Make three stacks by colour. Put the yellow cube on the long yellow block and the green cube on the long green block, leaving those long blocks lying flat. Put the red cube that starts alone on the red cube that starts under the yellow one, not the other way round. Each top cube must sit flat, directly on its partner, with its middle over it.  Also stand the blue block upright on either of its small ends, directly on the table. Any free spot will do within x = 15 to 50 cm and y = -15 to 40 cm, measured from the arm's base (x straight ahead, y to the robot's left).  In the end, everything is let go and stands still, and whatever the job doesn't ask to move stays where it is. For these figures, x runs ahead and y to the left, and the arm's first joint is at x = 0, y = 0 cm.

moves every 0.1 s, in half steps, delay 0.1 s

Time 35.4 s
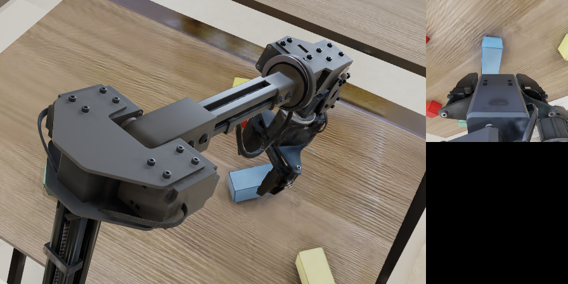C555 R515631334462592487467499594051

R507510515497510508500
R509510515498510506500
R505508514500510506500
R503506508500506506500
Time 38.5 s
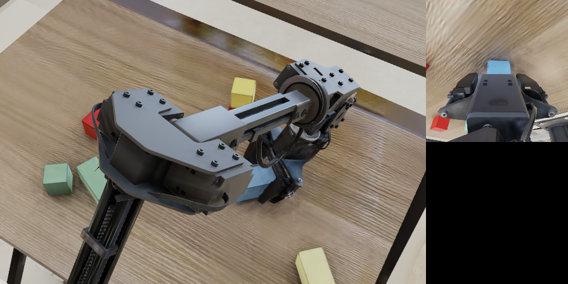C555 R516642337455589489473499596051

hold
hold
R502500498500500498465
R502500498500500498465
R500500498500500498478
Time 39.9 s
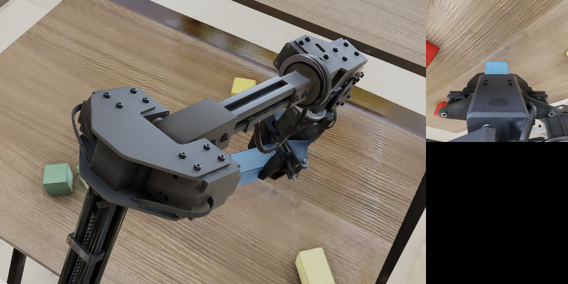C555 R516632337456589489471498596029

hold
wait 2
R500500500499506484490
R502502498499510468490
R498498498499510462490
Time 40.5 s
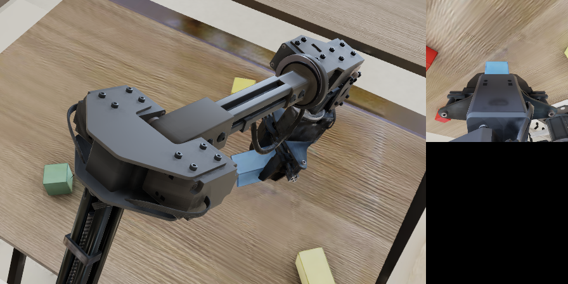C555 R517633336465593489476503597029

R496494500501510462490
R494496502501508464490
R494496502501508464490
R494496502501508464490
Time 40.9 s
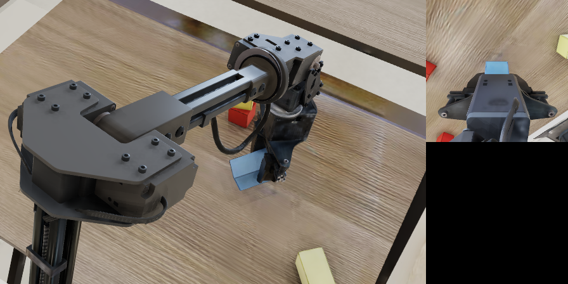C555 R517634336490599489486509599029

R494494502499510464490
R496496502499510464490
R496496504501508464490
R494496502501508464490
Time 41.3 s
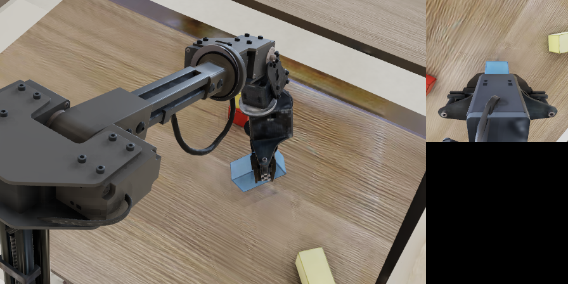C555 R517634336513598488498513599029

R494496504501508464490
R494496504499508464490
R494498504499508466490
R492502499497508466490
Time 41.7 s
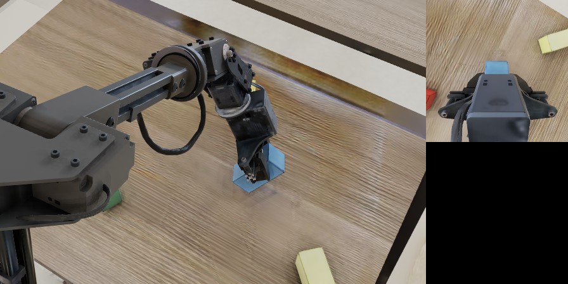C555 R517633336537591484510513599029

R494504496493508465490
R492504497493508465490
R494504498495510465490
R492506497495510465490
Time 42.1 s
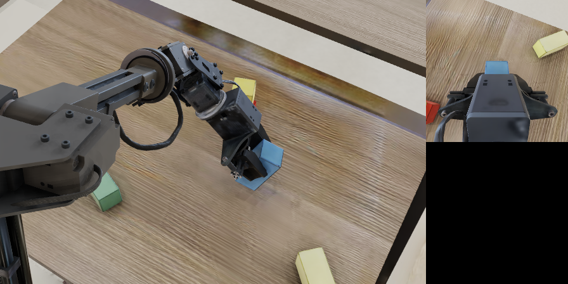C555 R517633337558579480522509597029

R494504498495508465490
R494502502495508465490
R496498506499510464490
R496502506499510464490
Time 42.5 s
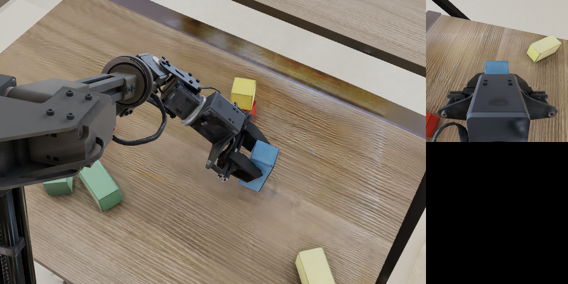C555 R516633336576558472533503594029

R496504502495510463490
R498510504496506480490
R500516506
R502516504502498500490
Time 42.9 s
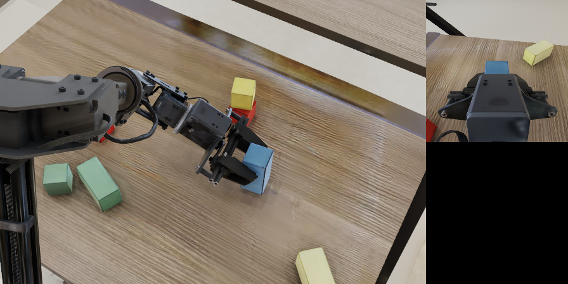C555 R516634336582546466538500593029

R502516502
R502514502
R500512502
R500506500
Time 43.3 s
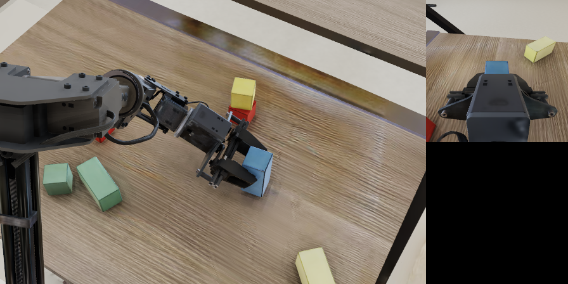C555 R516636336583545466538499592029

hold
hold
hold
R502502502502498500522
R500502500500500500522
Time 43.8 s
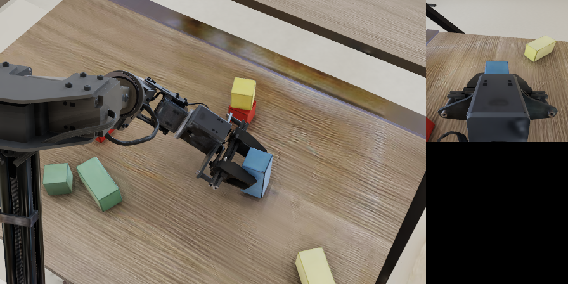C555 R516637337583545467538499593031

R500500500500500502516
R500498500
R498458494498502500500
R497420492498506502500
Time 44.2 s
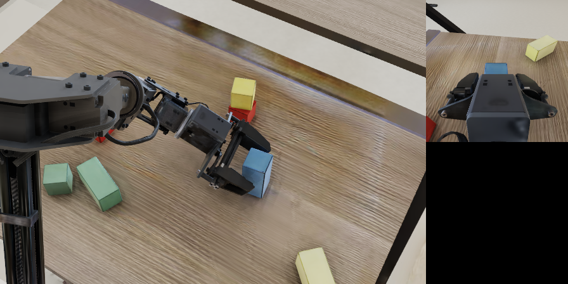C555 R516636337583545468537500593049

R498430506507504517500
R498466522514500529500
R498488526515500535500
R498494528513500537500
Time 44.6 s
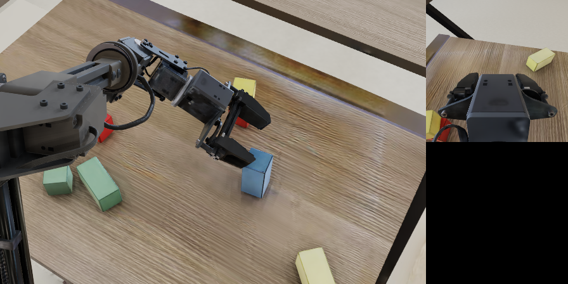C555 R515625341578557472533501594049

R498494528513502537500
R498496530515500537500
R498502530513500537500
R500506530513500539500
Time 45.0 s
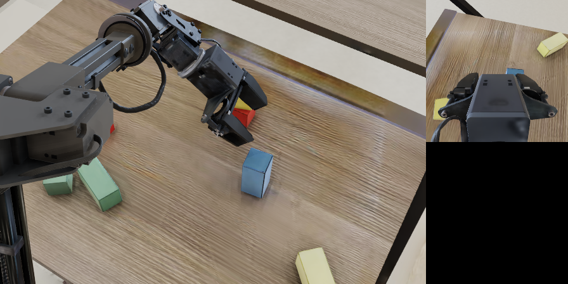C555 R514624347564573478531502595049

R498508532513500539500
R498508530513500537500
R498508530511500537500
R498506528509500537500
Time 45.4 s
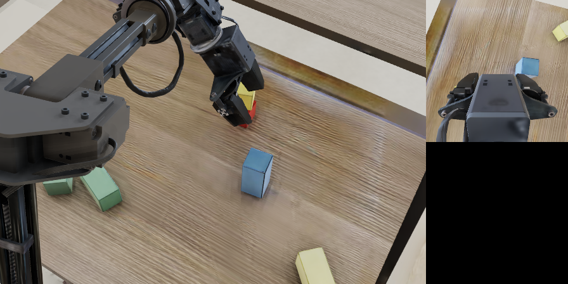C555 R513624353545588486527501596049

R498510530509500539500
R496512530511500539500
R501508516506502525500
R499508512504502522500
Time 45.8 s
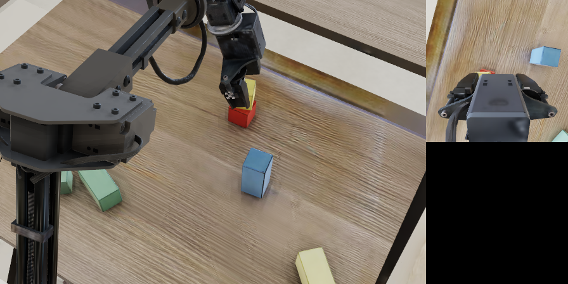C555 R513625360525597494524500597049

R494508520508500527500
R496508520508500527500
R497506510505500516500
R497506508505502516500
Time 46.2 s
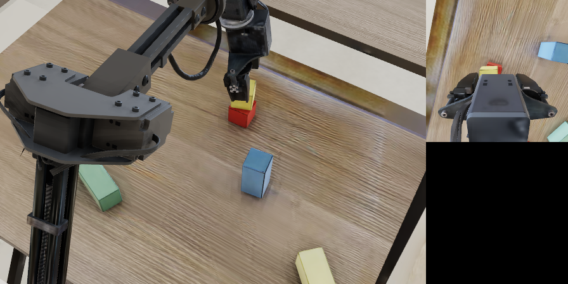C555 R513625363513599498523499597049

R495506512505500518500
R497508514504500520500
R497508514506500523500
R497506512507500519500
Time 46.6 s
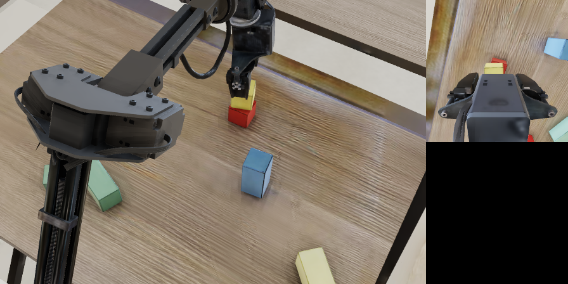C555 R512626366503600501522498598049

R498504506503500510500
R498500500501502508500
R496500500501502508500
R496500502502500506500
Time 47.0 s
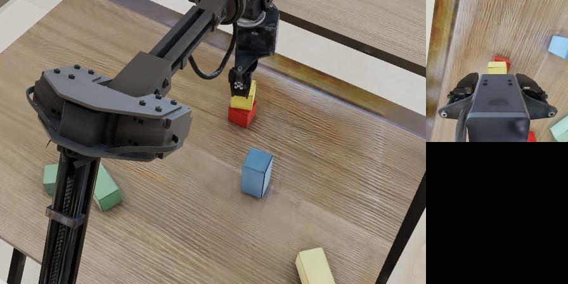C555 R512627366501600501522498598049

R496500502502500506500
hold
hold
hold
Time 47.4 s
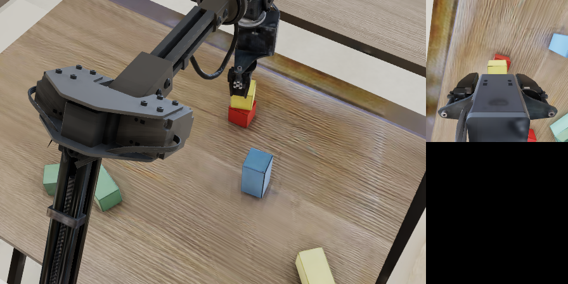C555 R512627367498600502522498598049

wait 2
R500516500
R500528498
R500530498
R500530498
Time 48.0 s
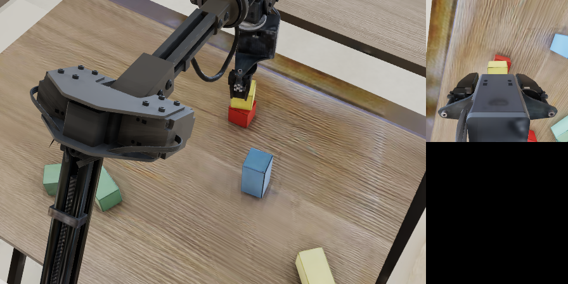C555 R512629367498600502522498598049

R498524498
R498520498
R500518498
R500520498
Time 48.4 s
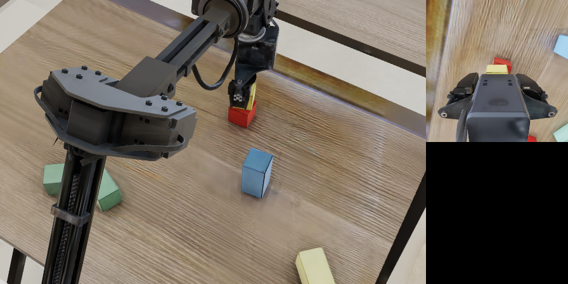C555 R512633367498600502522499598049

R500520498
R500516498
R500510498
R498504500
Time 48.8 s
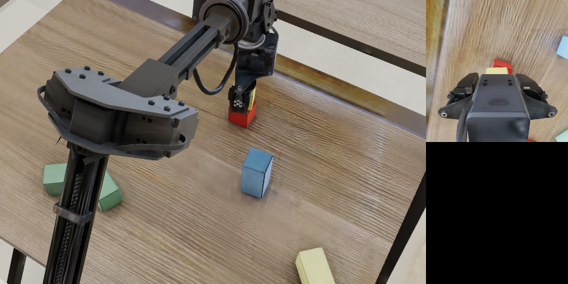C555 R512635366498600502522499598049

R498504500
R498504500
R498504500
hold
hold
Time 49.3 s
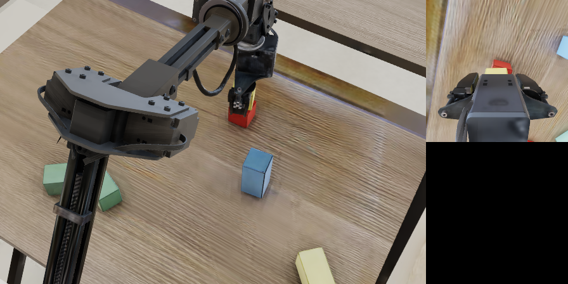C555 R512636366498600502522499598049

hold
R500500500500500500466
R500500500500500500466
R500500500500500500479
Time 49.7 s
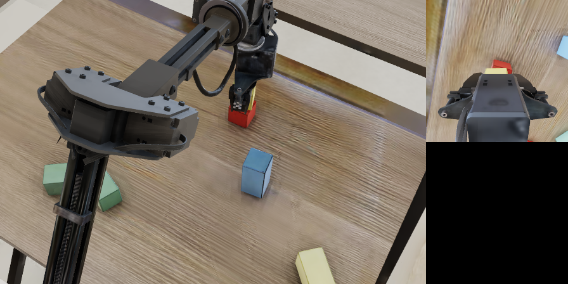C555 R512636366498600502522499598033

R500500500500500500488
R500500502500500500488
R502498500500500500488
R502460500
R502420502502500500490
R502438504
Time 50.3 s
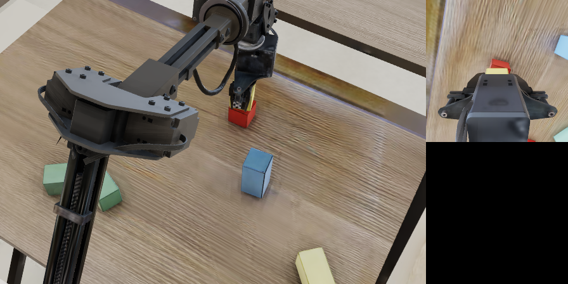C555 R512632366496600500522501598029

R504466504
R502492500
R500496498
R502496500
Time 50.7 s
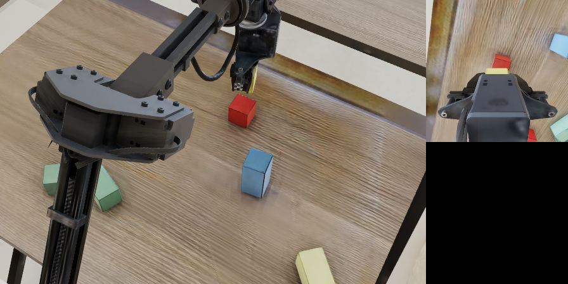C555 R512627367498600503522498598029

R502494500
hold
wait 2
R508496471500494500490
R516494443500490500490
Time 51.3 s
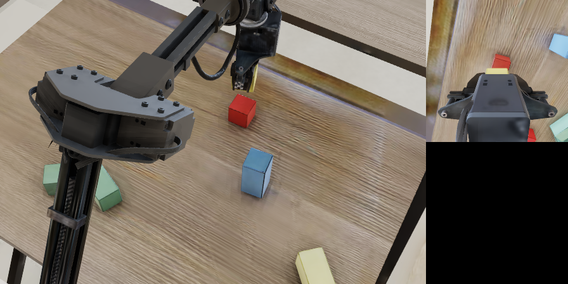C555 R512627366497600502520499598029

R521492435500494498490
R525486436502494498490
R523486432502490498490
R521490439502492498490
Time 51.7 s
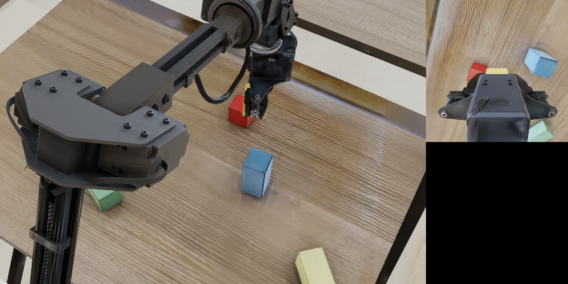C555 R516626353496600501512500599029

R521490437502492498490
R521494433502490498490
R519494437502492498490
R523496436502494498490
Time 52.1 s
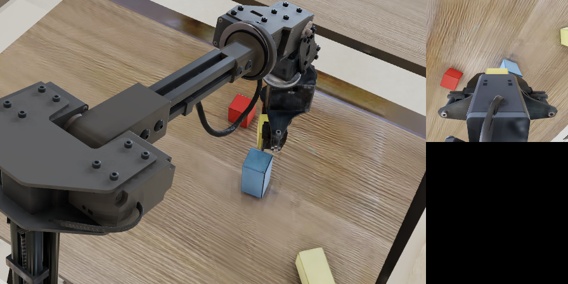C555 R520625339497600501503499600029

R521498431502490498490
R519500437500492500490
R521500437500494498490
R521504433502490498490
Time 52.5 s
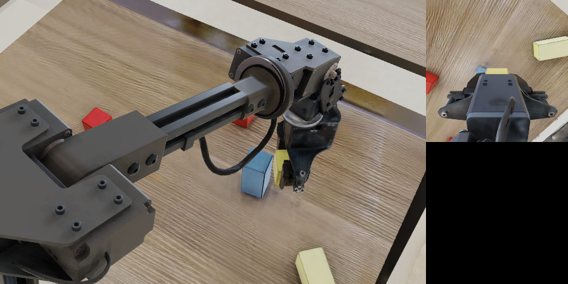C555 R523625328496600501496499600029

R521504435502492498490
R521508435500494498490
R519512433500492498490
R519514435500494500490
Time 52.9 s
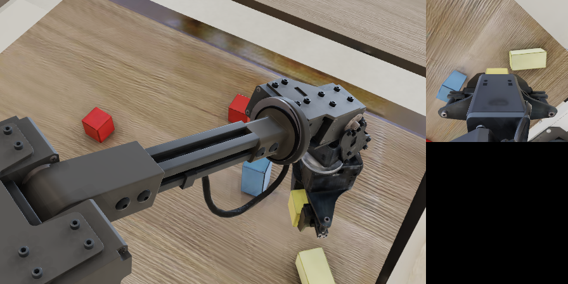C555 R527627314496600501486499599029

R516516447500496500490
R511522461500496500490
R506520468
R506520474500498500490
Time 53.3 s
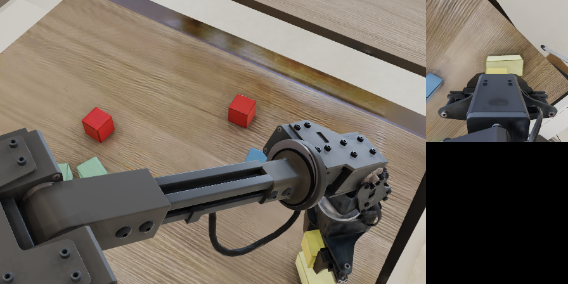C555 R530630307496600501483499598029

R503514482
R501514492
R498518498
R498520498
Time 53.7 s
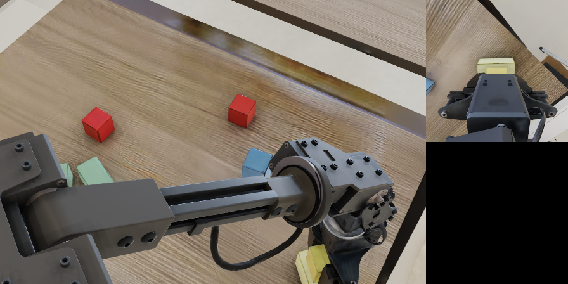C555 R531631304497600501482498598029

R498520498
R498520498
R496520498
R498514498
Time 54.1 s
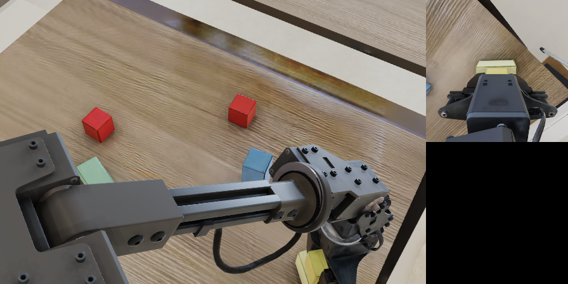C555 R531635304497600501482498598029

R496508500
R498504500
R498504500
R498504498
R498504500
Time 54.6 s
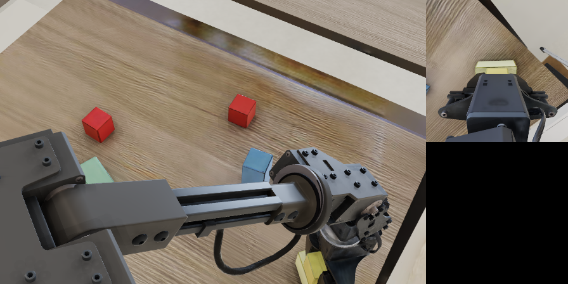C555 R531635304497600501482498598029

hold
hold
hold
R500500500500500500522
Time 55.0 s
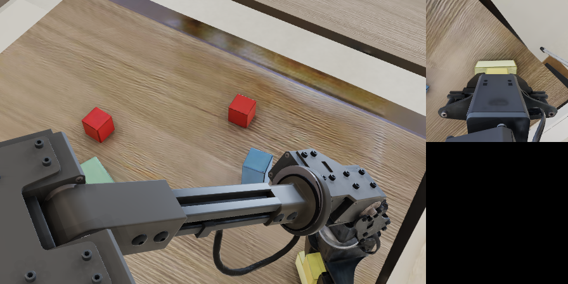C555 R531636304497600501482498598029

R500500500500500500522
R500498500500500500516
hold
R502464500
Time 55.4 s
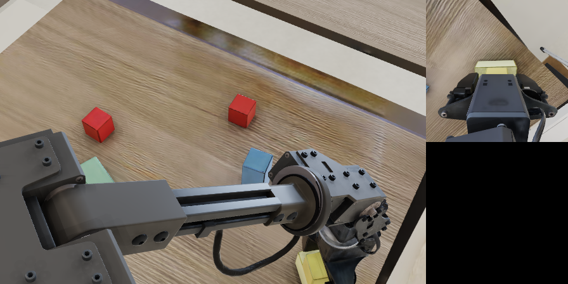C555 R531636304497600501482498598049

R504430502500500498500
R477440512
R452466522500498494500
R436484525496498500500
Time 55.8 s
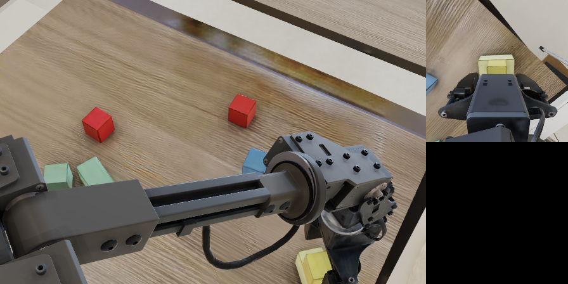C555 R529628304498600502483498599050

R429490531496496500500
R429492531498496496500
R436492529500496496500
R436494529
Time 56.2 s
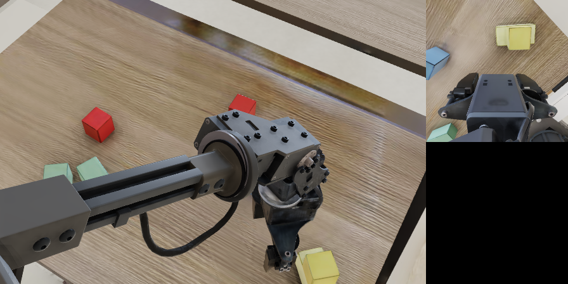C555 R513627311496600501485499599050

R436496529
R436496529498496496500
R433498531500496496500
R431500531500496496500
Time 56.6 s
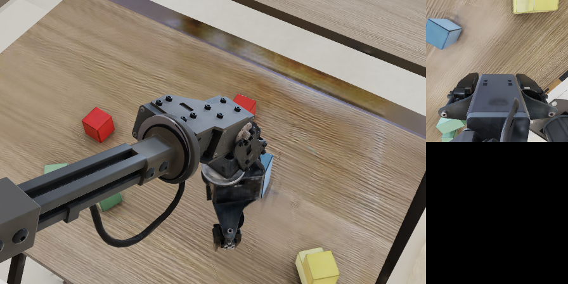C555 R502627316496600501487499599050

R434500529500494496500
R434504527500494496500
R432506529
R434506527498494498500
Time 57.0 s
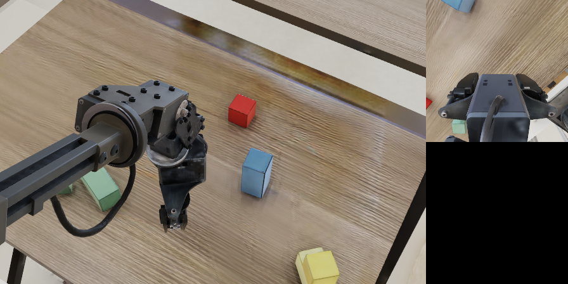C555 R487628322496600501488498599050

R434504529
R433504533500496498500
R435506535
R435508533502496496500
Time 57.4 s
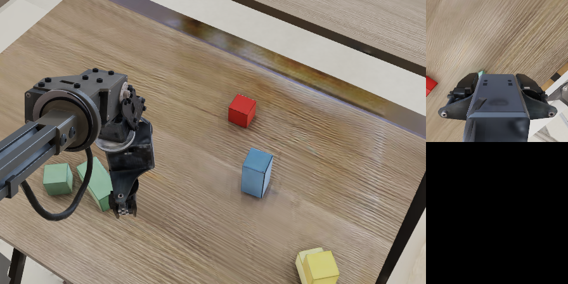C555 R476629326496600500488499599050

R433510533502496496500
R438510529502494496500
R460506521500494496500
R469506518500494496500
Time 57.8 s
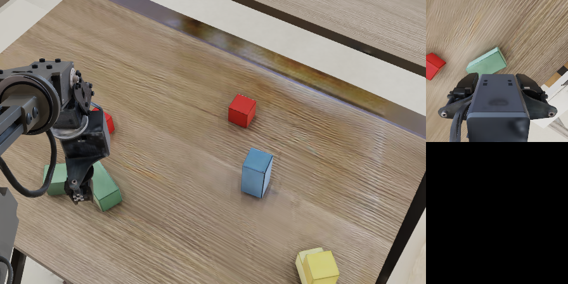C555 R464632331496600501489499599050

R471506518
R471508516
R477506514
R483504513
